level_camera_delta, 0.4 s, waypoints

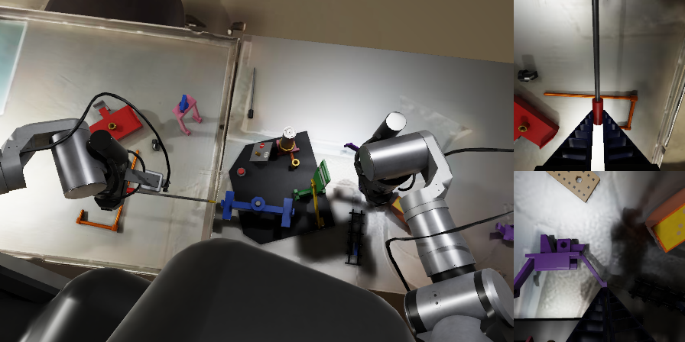R 260 927 192, 10 99 3, 27 0 -96, 5. L -307 881 178, 0 100 0, -12 0 -99, 14. Camera 973, 0 97 25, 100 0 0

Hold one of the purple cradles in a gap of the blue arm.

R496421375507503535495 L500500500500500500486
